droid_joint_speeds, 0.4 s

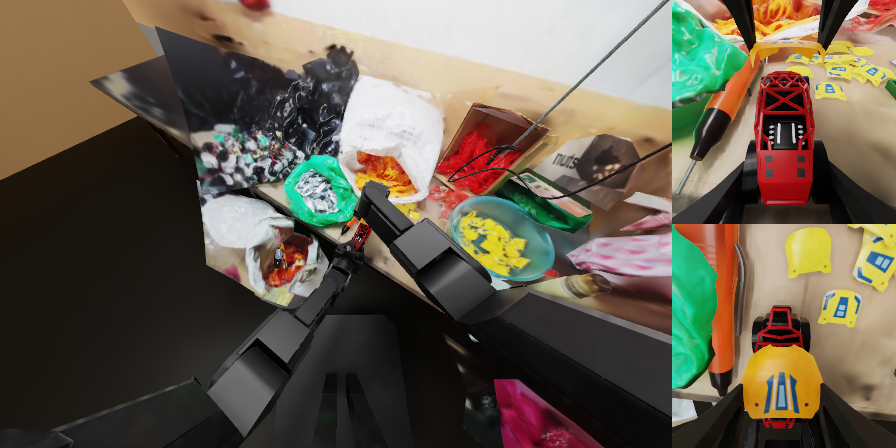R joints -31 0 37 -59 -29 -58 77, 572 -92 84, 3 0 -100, -45 -89 -1, 52. L joints 2 4 -33 55 1 5 11, 497 -50 25, 83 -45 -34, -48 -88 0, 54. Torso joints 0. Base. Camera 216 23 681, 50 0 -87, 0 -100 0

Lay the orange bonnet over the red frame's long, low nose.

[-0.01, 0.00, 0.00, 0.00, 0.00, 0.00, -0.02, 0.53, 0.00, 0.00, 0.00, 0.00, 0.00, 0.00, 0.00, 0.55, 0.000, 0.000, 0.000, 0.000]
